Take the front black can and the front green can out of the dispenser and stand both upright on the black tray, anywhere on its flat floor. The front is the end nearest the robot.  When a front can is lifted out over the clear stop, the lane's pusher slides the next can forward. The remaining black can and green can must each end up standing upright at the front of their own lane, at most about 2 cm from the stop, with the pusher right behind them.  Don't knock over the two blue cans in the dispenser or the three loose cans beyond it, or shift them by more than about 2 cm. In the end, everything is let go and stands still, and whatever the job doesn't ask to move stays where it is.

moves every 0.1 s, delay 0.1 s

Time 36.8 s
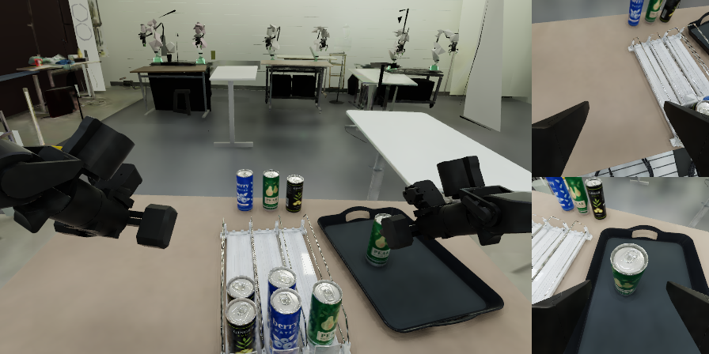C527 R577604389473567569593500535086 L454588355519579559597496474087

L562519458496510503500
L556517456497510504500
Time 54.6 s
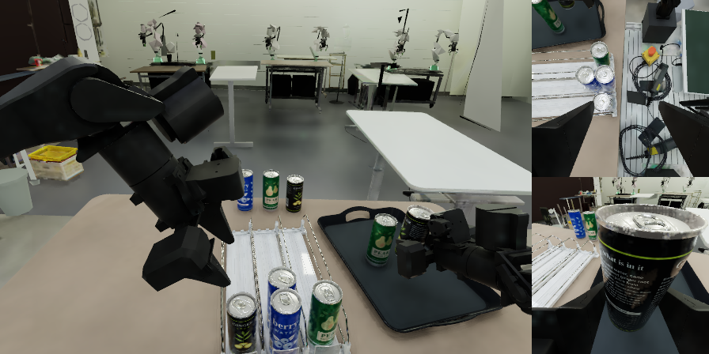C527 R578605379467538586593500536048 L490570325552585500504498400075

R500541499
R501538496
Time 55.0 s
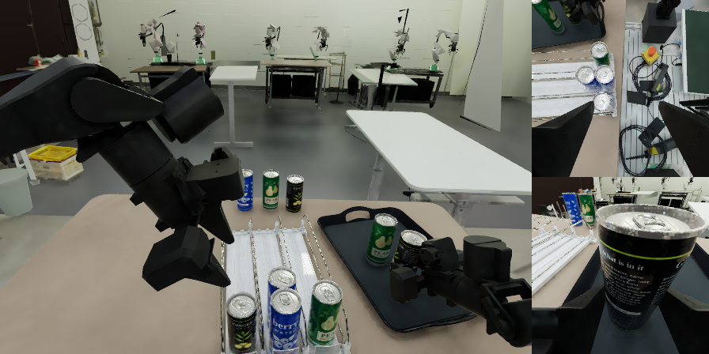C527 R578622378467538586593500536048 L490570325552585500504498400075

R500507498
hold
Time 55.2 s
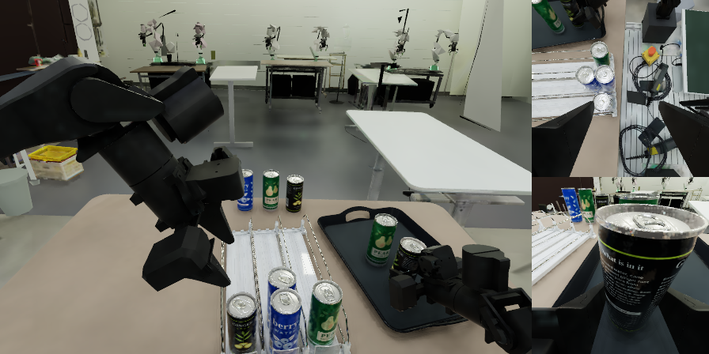C527 R578623378467538586593500536048 L490570325552585500504498400075

hold
hold
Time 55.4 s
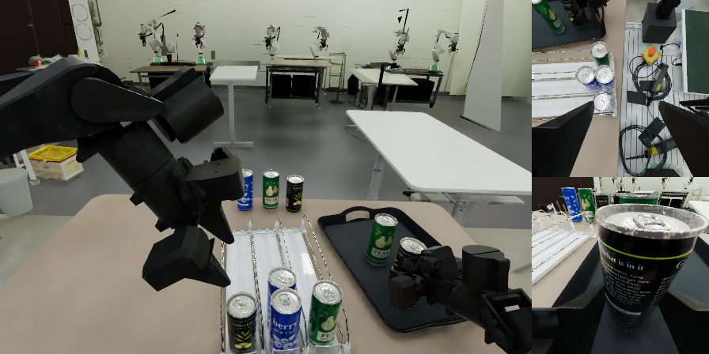C527 R578623378466538586593500536048 L490570325552585500504498400075

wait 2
R500506500
R500512500
R500511500
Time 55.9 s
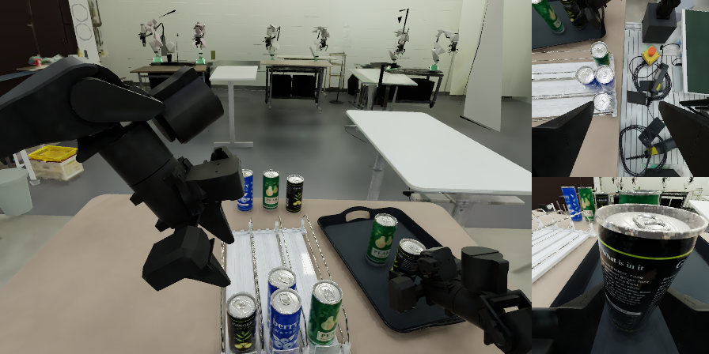C527 R578626378466538586593500536048 L490570325552585500504498400075

R501507500
R501505500
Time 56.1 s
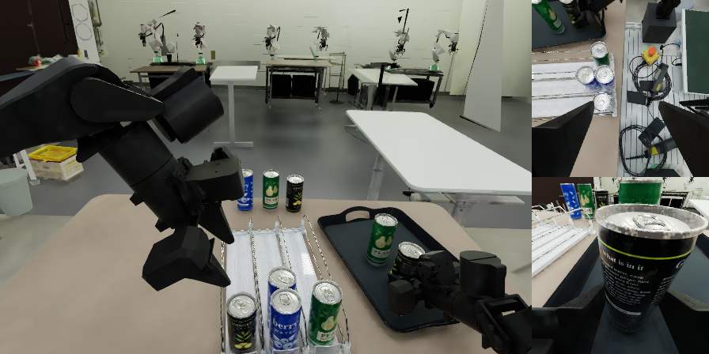C527 R578627378466538586593500536048 L490570325552585500504498400075

R500504500
R500503499
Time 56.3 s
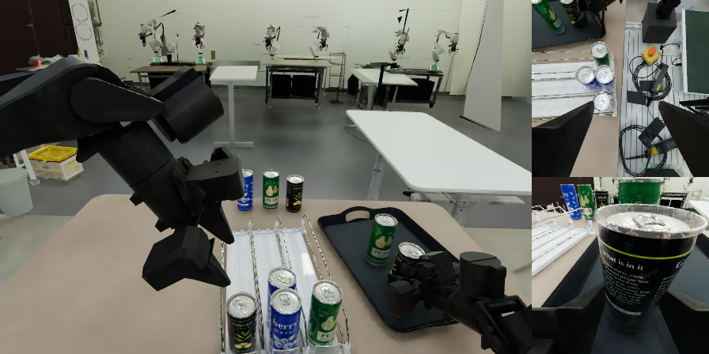C527 R578627378466536587593500536048 L490570325552585500504498400075

R500503499499500500515
R501502499499500500515
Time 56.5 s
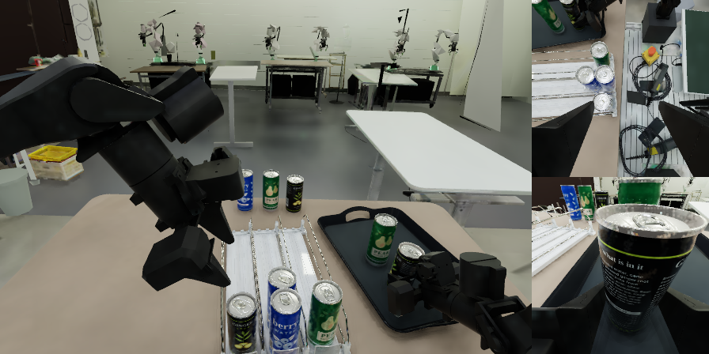C527 R578627378466536587593500536048 L490570325552585500504498400075

R501503499499500500514
R500502499
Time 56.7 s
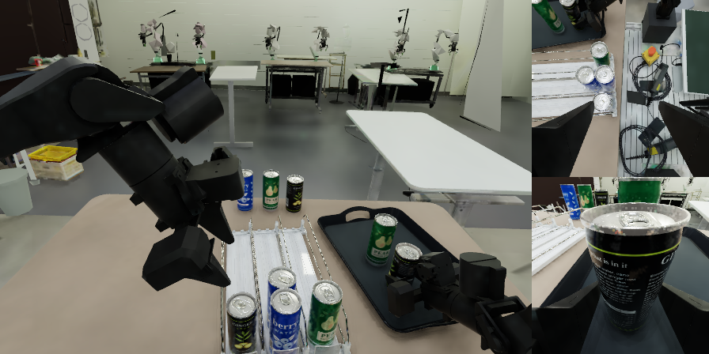C527 R578627378466537587593500536063 L490570325552585500504498400075

hold
hold
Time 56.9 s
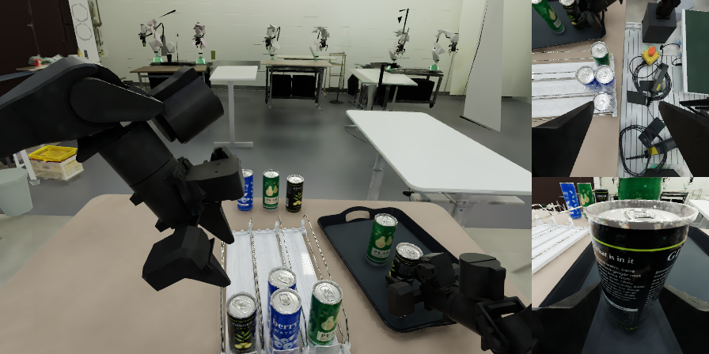C527 R578628378466537586593500536061 L490570325552585500504498400075

hold
hold
R502496496500500500524
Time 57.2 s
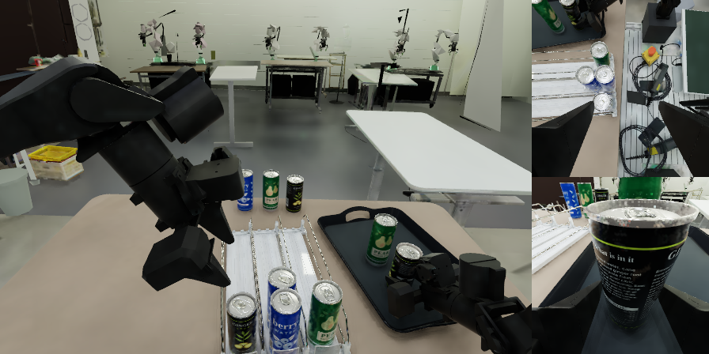C527 R578628378466537586593500536061 L490570325552585500504498400075

R503493491500500500525
R505492489500501500513
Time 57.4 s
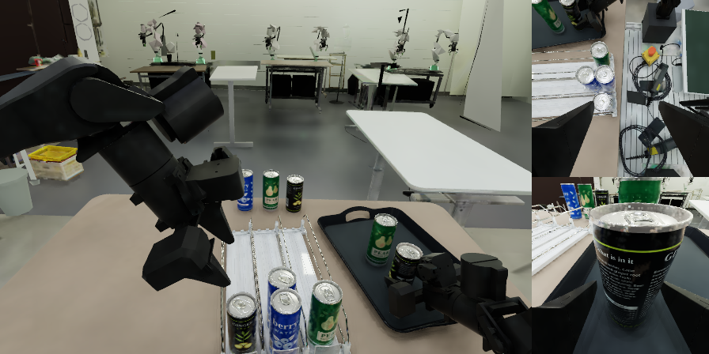C527 R579627377466537587593501536081 L490570325552585500504498400075

R504491489
R504492489
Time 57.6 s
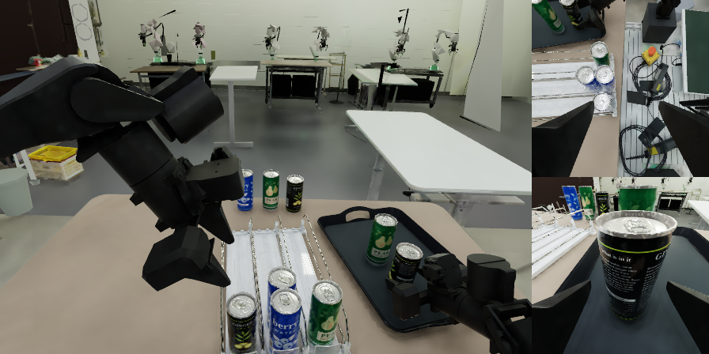C527 R580624374467537587593500536086 L490570325552585500504498400075

R504493489
R504492489
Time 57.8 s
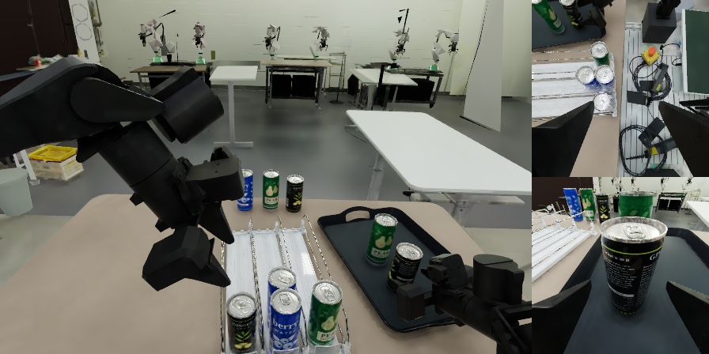C527 R581623372467537587594501535086 L490570325552585500504498400075

R504492488
R504491489
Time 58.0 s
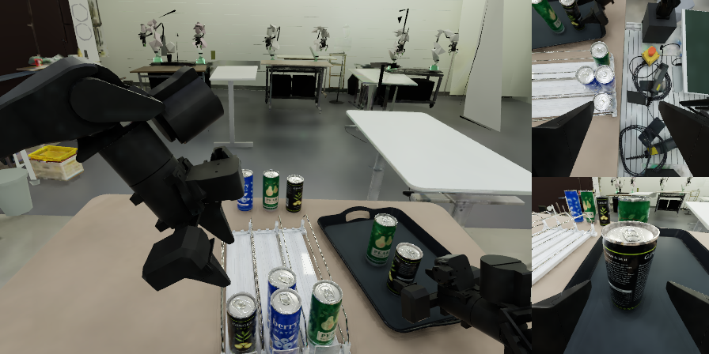C527 R581621370467537587594501535086 L490570325552585500504498400075

R504492490
R503496494
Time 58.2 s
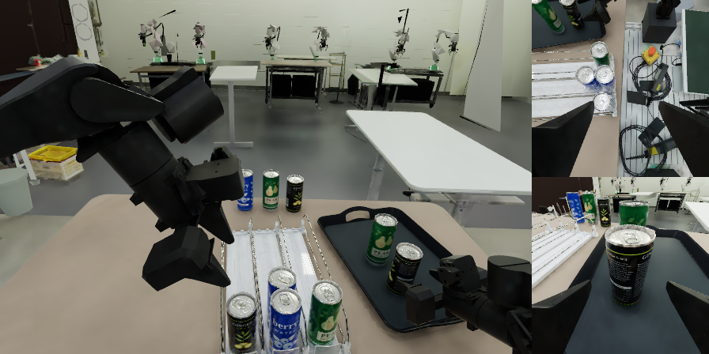C527 R582619368467537587594501535086 L490570325552585500504498400075

R501499497
hold
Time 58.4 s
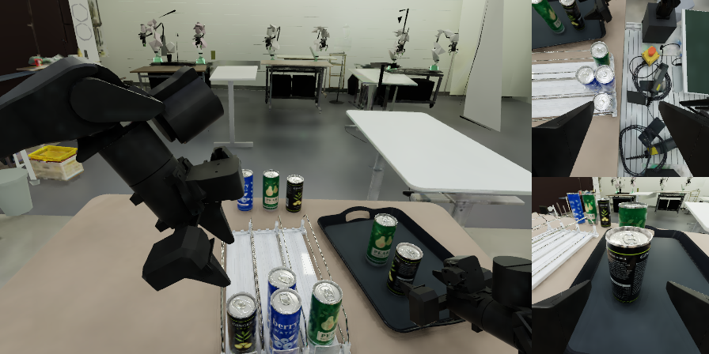C527 R583619367467537587594501535086 L490570325552585500504498400075

hold
hold
